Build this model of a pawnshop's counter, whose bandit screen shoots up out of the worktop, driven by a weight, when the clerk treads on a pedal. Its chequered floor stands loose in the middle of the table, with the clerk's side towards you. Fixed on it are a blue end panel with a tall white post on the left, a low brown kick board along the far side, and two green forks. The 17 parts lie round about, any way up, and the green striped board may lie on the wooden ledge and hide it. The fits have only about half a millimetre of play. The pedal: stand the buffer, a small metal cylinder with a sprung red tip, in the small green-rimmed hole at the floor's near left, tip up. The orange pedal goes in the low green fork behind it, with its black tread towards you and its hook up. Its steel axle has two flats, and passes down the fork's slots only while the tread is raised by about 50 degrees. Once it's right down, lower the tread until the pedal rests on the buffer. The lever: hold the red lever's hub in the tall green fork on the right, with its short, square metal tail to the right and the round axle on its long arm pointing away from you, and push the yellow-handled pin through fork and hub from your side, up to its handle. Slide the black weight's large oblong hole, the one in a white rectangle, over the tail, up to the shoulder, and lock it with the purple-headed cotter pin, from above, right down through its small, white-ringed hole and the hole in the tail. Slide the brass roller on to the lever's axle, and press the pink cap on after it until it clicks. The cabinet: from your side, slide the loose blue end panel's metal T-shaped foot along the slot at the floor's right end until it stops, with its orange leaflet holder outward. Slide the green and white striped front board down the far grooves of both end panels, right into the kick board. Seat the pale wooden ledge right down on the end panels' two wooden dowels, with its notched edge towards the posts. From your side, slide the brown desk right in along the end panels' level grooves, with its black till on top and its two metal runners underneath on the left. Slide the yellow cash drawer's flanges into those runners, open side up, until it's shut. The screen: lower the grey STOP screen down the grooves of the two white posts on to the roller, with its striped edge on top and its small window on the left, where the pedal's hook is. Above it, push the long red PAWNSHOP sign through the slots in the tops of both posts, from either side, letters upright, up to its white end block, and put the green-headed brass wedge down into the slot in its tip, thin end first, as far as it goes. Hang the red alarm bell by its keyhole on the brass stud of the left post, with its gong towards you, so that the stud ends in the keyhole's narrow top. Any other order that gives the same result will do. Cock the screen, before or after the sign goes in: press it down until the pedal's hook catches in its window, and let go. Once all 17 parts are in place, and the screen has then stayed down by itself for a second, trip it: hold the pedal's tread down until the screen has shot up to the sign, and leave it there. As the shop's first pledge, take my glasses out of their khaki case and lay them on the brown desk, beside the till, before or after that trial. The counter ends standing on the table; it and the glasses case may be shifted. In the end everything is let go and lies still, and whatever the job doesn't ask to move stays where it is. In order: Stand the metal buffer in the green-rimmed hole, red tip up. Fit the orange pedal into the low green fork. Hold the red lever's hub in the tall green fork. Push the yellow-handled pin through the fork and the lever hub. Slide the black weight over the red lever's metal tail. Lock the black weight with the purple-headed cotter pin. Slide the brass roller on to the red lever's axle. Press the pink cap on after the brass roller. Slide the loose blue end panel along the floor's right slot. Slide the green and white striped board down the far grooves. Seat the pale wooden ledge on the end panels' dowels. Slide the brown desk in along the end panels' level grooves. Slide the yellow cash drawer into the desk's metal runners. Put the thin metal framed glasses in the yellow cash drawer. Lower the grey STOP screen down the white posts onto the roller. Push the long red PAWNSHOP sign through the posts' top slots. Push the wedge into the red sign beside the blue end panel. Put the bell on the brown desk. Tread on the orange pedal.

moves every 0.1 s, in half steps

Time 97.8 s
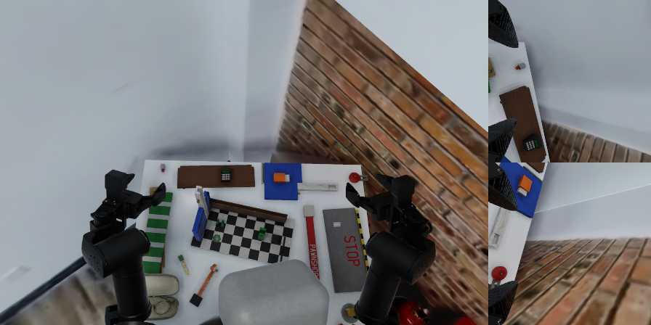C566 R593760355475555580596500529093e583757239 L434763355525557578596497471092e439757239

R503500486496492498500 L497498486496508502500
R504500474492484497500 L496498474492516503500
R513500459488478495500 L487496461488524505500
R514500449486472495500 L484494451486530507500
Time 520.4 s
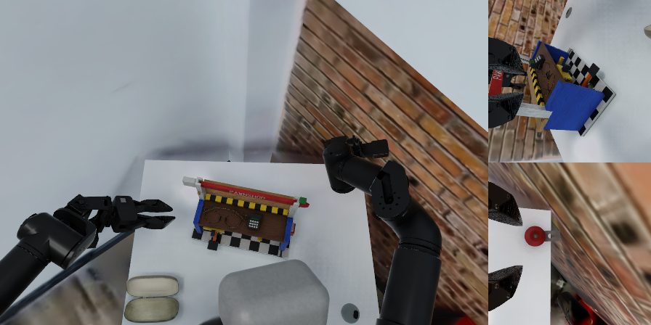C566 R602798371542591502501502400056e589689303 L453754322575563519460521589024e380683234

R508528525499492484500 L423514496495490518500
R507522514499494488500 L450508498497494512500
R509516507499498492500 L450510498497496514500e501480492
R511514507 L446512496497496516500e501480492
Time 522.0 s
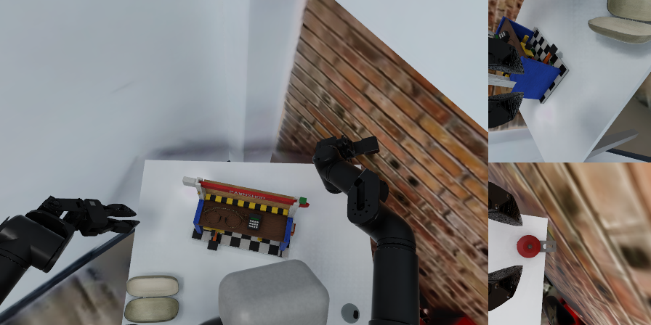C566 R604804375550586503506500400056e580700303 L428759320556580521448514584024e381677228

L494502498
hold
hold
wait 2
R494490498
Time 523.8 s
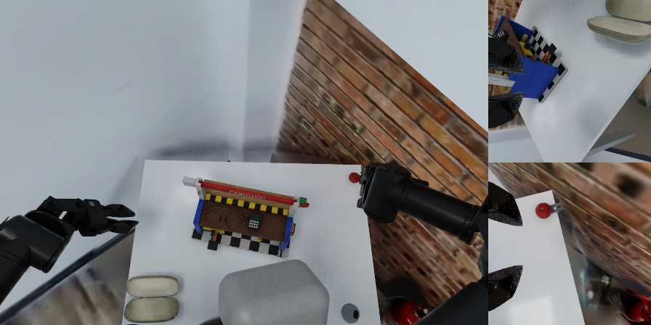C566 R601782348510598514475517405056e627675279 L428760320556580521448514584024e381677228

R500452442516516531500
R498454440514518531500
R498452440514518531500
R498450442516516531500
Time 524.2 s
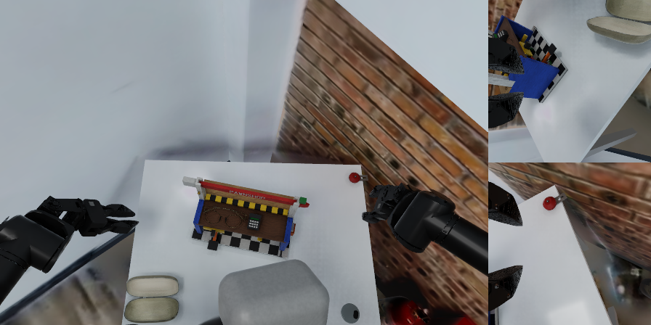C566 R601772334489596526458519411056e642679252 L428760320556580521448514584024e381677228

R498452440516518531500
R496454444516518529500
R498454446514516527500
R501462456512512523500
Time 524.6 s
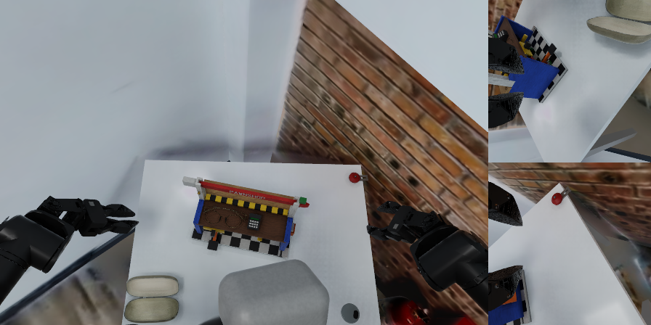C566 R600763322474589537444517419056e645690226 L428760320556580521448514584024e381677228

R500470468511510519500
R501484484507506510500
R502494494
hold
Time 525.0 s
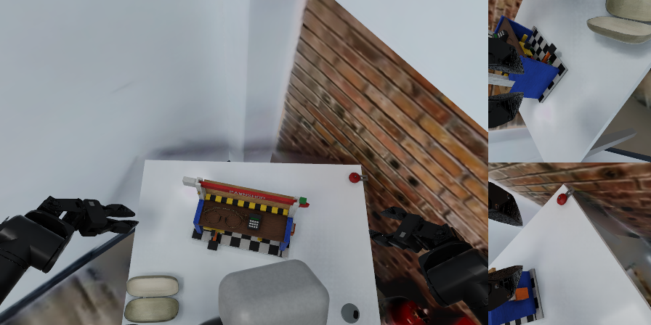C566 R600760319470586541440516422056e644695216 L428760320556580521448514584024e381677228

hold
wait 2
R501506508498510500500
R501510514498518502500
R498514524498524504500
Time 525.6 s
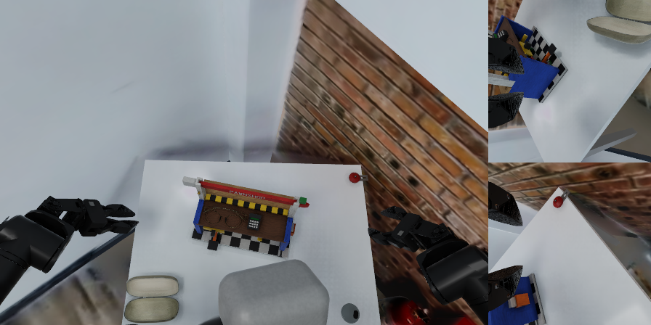C566 R601762321473586543433515428056e644695219 L428760320556580521448514584024e381677228

R500518530496532504500
R500518534496536504500
R503518536496536504500
R504522534496536504500
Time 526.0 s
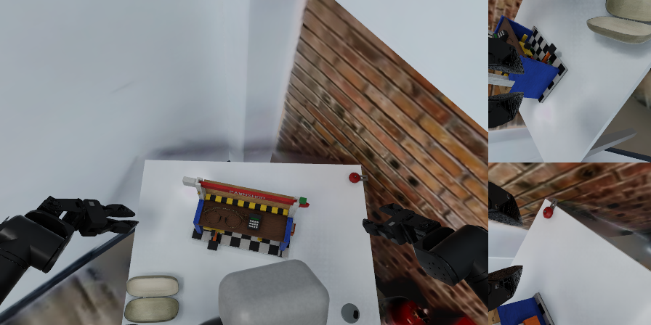C566 R601766327481586547416511447056e645692229 L428760320556580521448514584024e381677228

R506522534496538504500
R506526530494538504500
R506526530492538505500
R506530528492538503500
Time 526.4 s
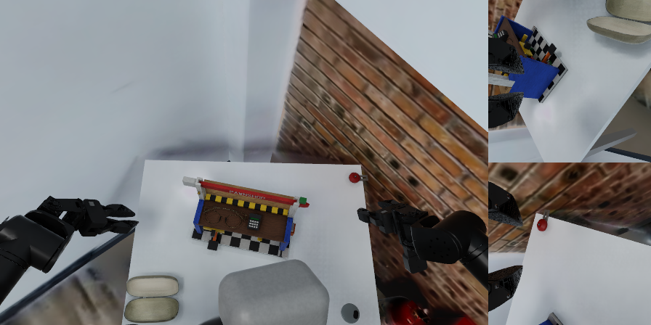C566 R601769335491587549404506472056e645685239 L428760320556580521448514584024e381677228

R508530527494538502500
R506532524494538504500
R506532524492538505500
R506532524492536503500
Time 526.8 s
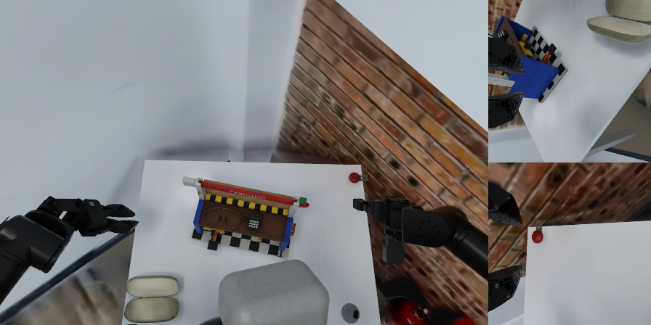C566 R602774341502588547400502500056e643679249 L428760320556580521448514584024e381677228

R508530525494536502500
R506530526494538502500
R506528528494538502500
R502526530494536504500
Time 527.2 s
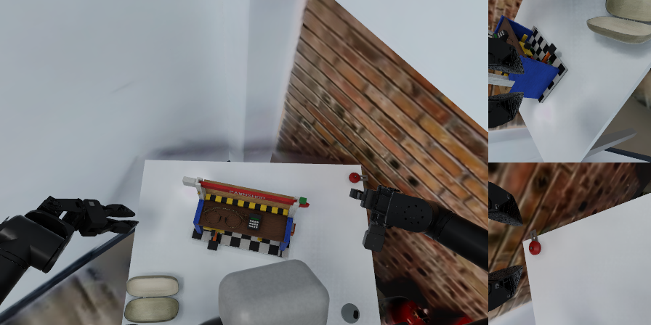C566 R603779347511590542404499527056e639676261 L428760320556580521448514584024e381677228

R504526530494538504500
R504526530494538504500
R502526530496538504500
R504524530496538502500
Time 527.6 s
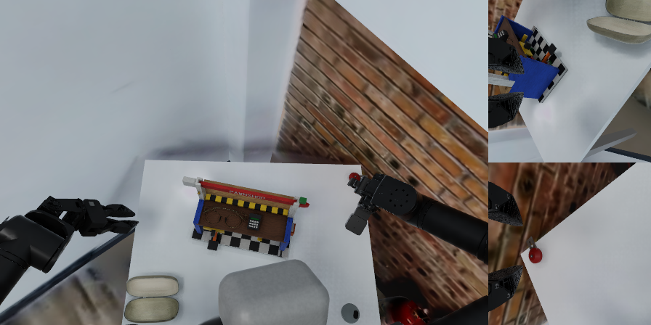C566 R604784353519592535415497553056e633676271 L428760320556580521448514584024e381677228

R502524530494536502500e462506555
R500524532494536504500
R502524534496538504500
R502524532496538504500
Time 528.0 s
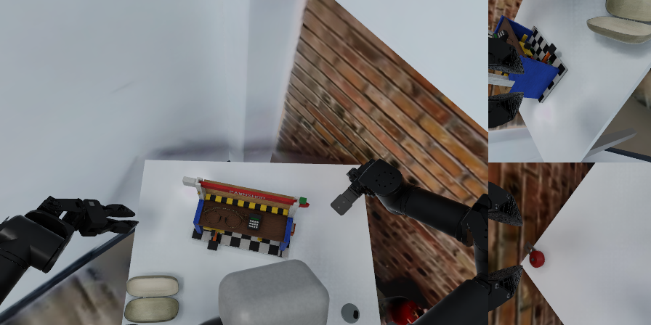C566 R604789359524594526433496574056e625679281 L428760320556580521448514584024e381677228

R502524532496538504500
R502524532496538504500
R502524532496538502500
R500524532496540502500
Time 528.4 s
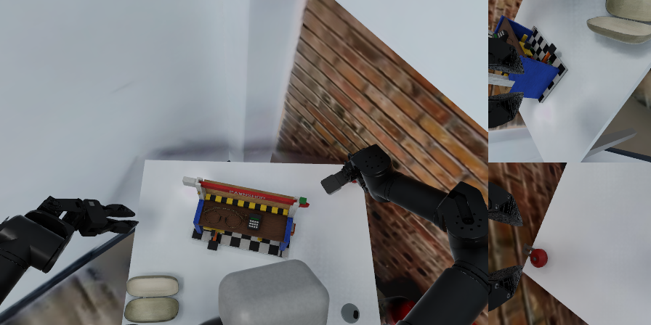C566 R605793365527595516456497590056e617684289 L428760320556580521448514584024e381677228

R498524532496540504500
R500524532496538506500
R502522532496536504500
R503514520498524502500
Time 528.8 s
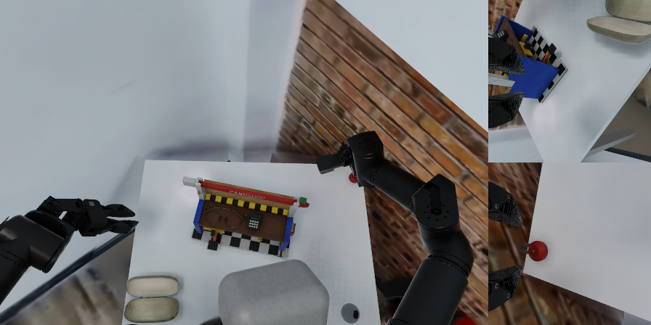C566 R605797371527596507480498598056e607691295 L428760320556580521448514584024e381677228

R501514514498516502500
R505516512498516502500
R501518512498516502500
R501514508498512500500
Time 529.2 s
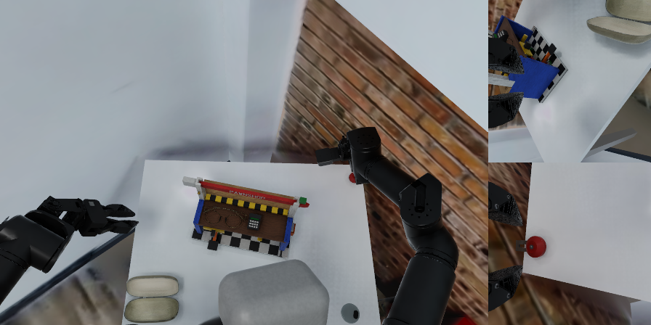C566 R606800374526596503490499600056e602695298 L428760320556580521448514584024e381677228

R500512506498508500500
R500512504
R502514504500506500500
R500514504
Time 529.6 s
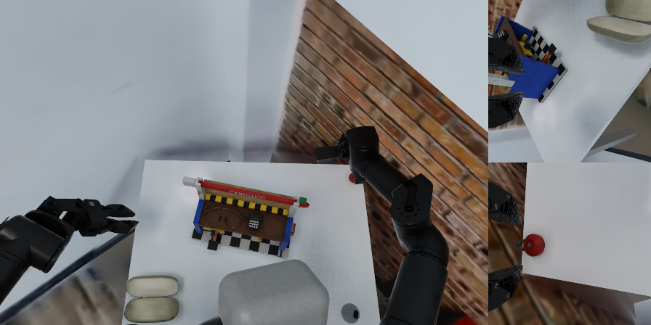C566 R606803375526596502494500600056e598698299 L428760320556580521448514584024e381677228

R498510502500504502500
R500504500
hold
hold
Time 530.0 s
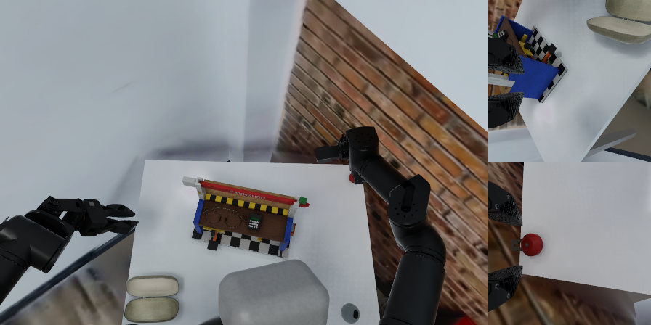C566 R606804375526597501495500600056e597700299 L428760320556580521448514584024e381677228

hold
R502514500
R504528500
R502524498
R502520498
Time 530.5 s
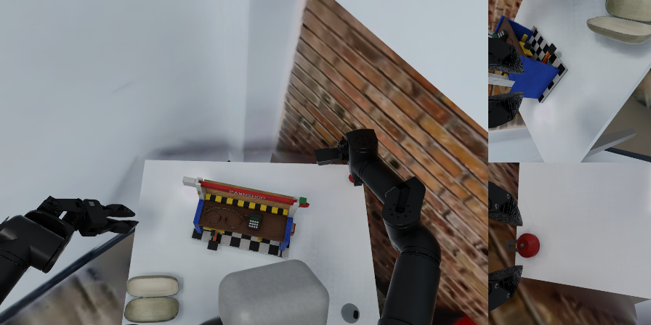C566 R607808375525597501495500600056e595703299 L428760320556580521448514584024e381677228

R502518502
R502522498
R502518498
R502514500
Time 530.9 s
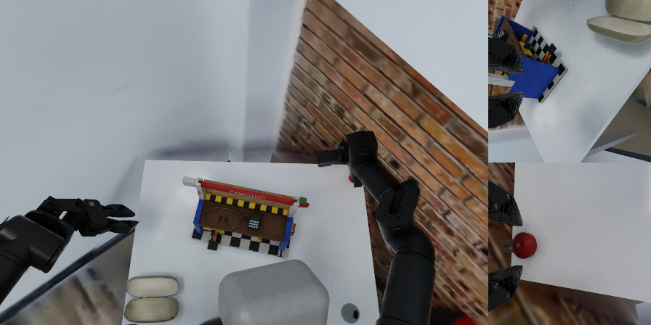C566 R608811375525597501495500600056e593705299 L428760320556580521448514584024e381677228

R500508500
R498510500
R500512500
R500514500
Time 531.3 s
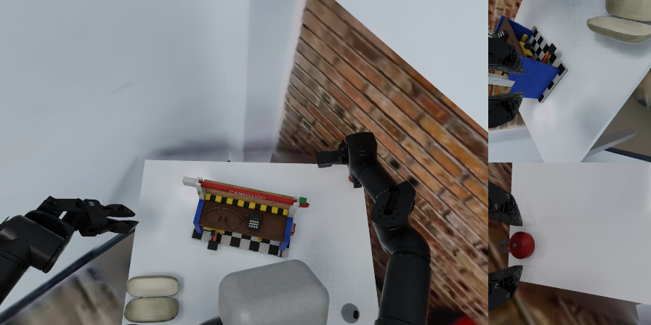C566 R608813375525597501495500600056e591707298 L428760320556580521448514584024e381677228

R500508500
R498504500
hold
hold
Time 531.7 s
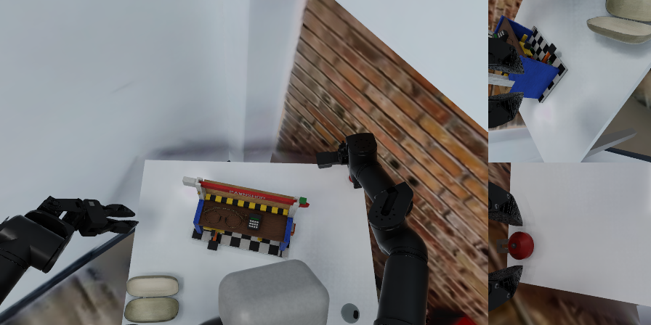C566 R608814375526597501496500600056e590709298 L428760320556580521448514584024e381677228

hold
hold
hold
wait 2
R500500500500498500460
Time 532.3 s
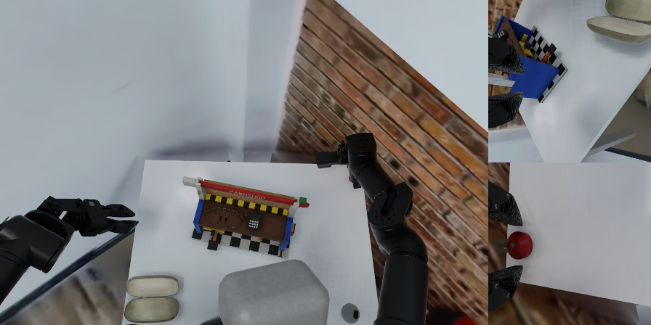C566 R608814375525597501495500600052e590709298 L428760320556580521448514584024e381677228

R500500500500498500460
R502498500500500498460
R504498500500500498462
R502498500500500500462
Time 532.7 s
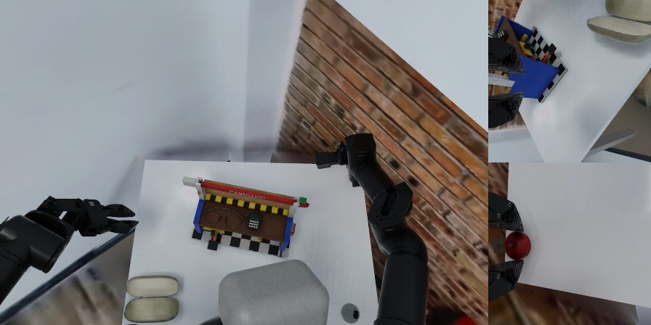C566 R608814374525597501495500600040e590709298 L428760320556580521448514584024e381677228

R502498502500500500462
R504498502
hold
hold
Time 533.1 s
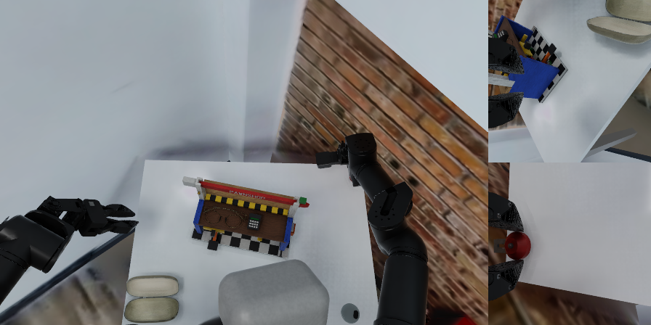C566 R608814375525597502495500600040e590708298 L428760320556580521448514584024e381677228

hold
R500488498 L506492506502496494511
R500476500 L513486511505490488511
R498456502500494500490 L517478517509482481509
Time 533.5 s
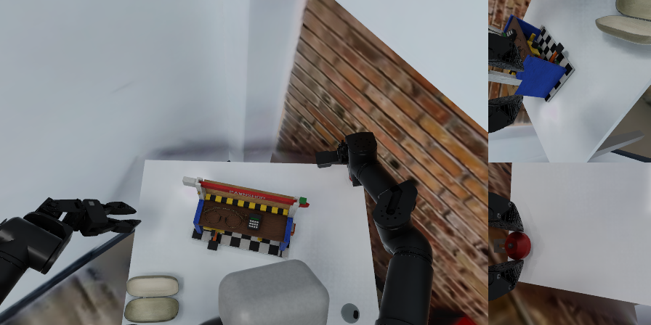C566 R607811374525597501495500600040e593705298 L430757321560576526445516582033e381677227

R494444502502490498490 L521474516508478477500
R482434501504482500490 L525472514508478475500
R472430500504474500490 L527470516508478473500
R482452501504482500490 L517482509505486484500
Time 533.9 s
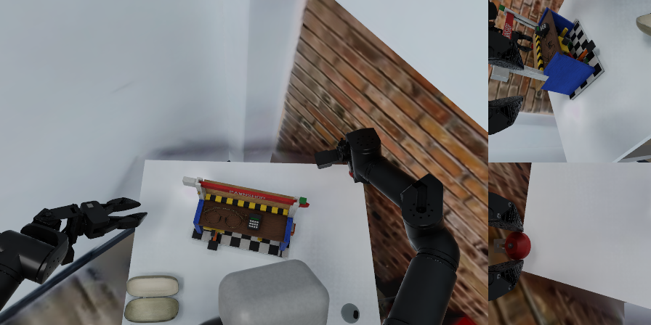C566 R603800374525597506482498598040e604694297 L434752325567563540436522574035e381676222

R476456500504480500490 L515484509505488484500
R469448494504470500490 L523474514508482477500
R474454498504476502490 L517482509505486484500
R474454498506476502490 L519484507505486484500
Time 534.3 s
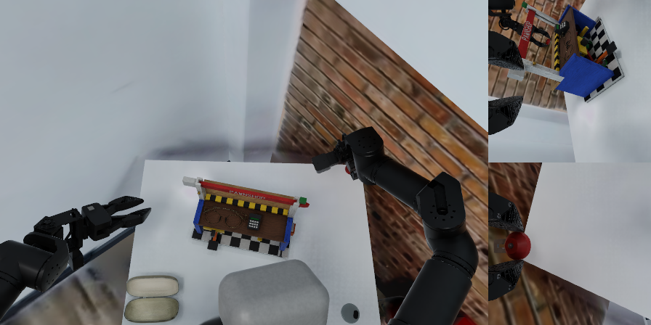C566 R597791373522597513466496594040e609686295 L438748327569553549431527568035e382675220

R467450492506470500490 L523474516508482477500
R470456496504476500490 L521484509505486482500
R469456494504476500490 L521484509503486484500
R465452487506470500490 L525474512503480480500
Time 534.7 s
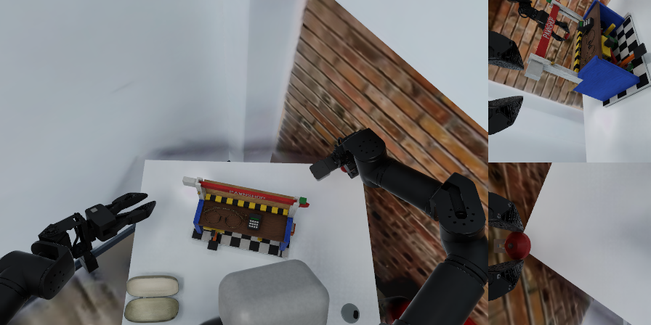C566 R590782372519596520448493585040e614680292 L441743331569541560428534560035e382675218

R471458488504478500490 L523480506501486484500
R469460484504478500490 L524482504497486486500
R462456479506472500490 L527476510493482482500
R466462480504476502490 L529478506493486484500
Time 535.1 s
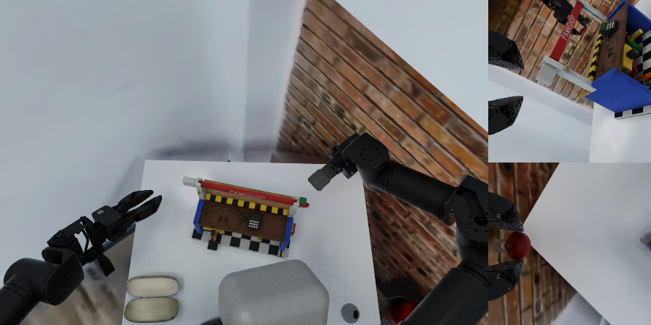C566 R584775369516596525435491576040e618675288 L445740332566536566426543551035e382675216

R467460482504476502490 L529478506489486489500e502488500
R462456477506472500490 L533474506485482487500e502486500
R466462480506476500490 L530476502489488489500
R466462480504476500490 L530478502487486489500
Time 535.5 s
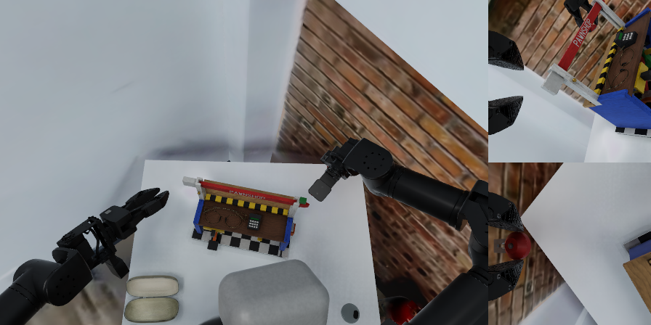C566 R575767364509595530422488561040e621671284 L451736334560537571425555536035e382674216

R460456477504472500490 L533476508483480485500
R466460480504476502490 L534474503489488489500
R466460480506476502490 L533474506489488489500
R460454477506472502490 L535472507485482485500
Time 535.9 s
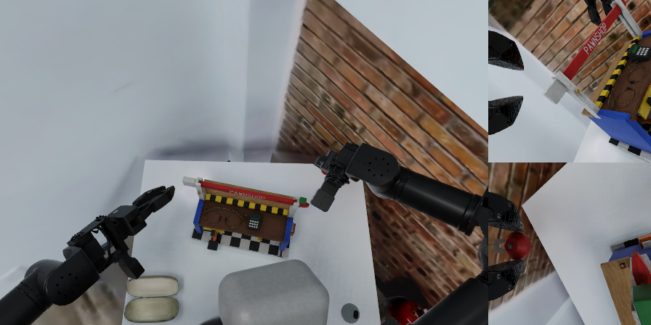C566 R568759359503594534412487545040e624667281 L456732335554540574426565519035e382674216

R462460481506476502490 L534474505489488489500
R465460483506476502490 L536474505489488489500
R458460471506470500490 L537472507485482485500
R462462479506476500490 L536474503489488487500
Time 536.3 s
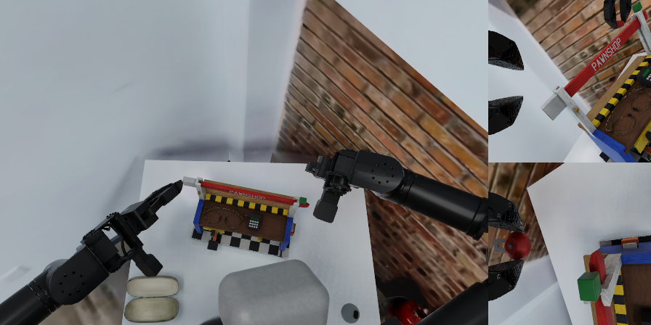C566 R560752354496593537405485527040e625664278 L461728336549543576431573503035e382676219

R462464477506476502490 L534476503487490491500
R458462469506472502490 L534476505479486491500
R464466473504478502490 L536472503485492493500
R464464475504476502490 L536472501486494495500
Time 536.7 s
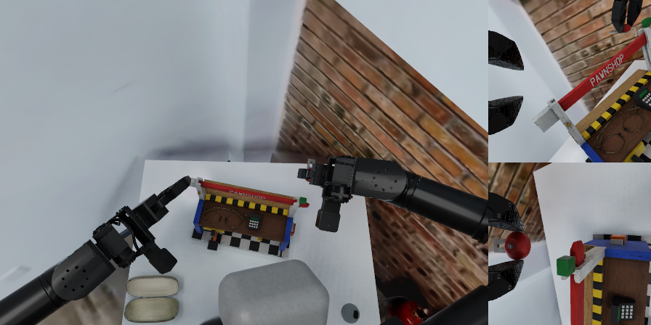C566 R553746349490592538402484512040e626662277 L466725337546549574435576489035e381678224

R457462467506470502490 L534476500476492496500
R464466475506476502490 L534474500482498495500
R464466475506476502490 L532472504484498497500
R458462469506472502490 L530480504474496500500
